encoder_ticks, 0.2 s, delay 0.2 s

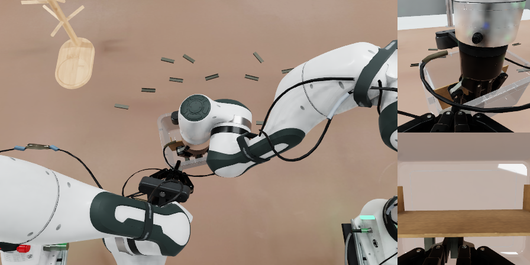R joints 46 34 22 -115 -21 145 70, 216 32 29, -1 -2 -100, 22 -98 2, 15. L joints -85 10 -12 -148 85 116 -155, 153 91 132, 86 -21 -47, -24 -97 -1, 1. Camera -93 20 1037, 36 1 -93, -1 -100 -1
2576,2440,2295,744,1812,3698,2845,15,1081,2162,1909,363,3020,3366,289,1

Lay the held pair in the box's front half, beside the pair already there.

2580,2447,2290,744,1807,3718,2854,0,1082,2174,1911,368,3026,3366,283,0
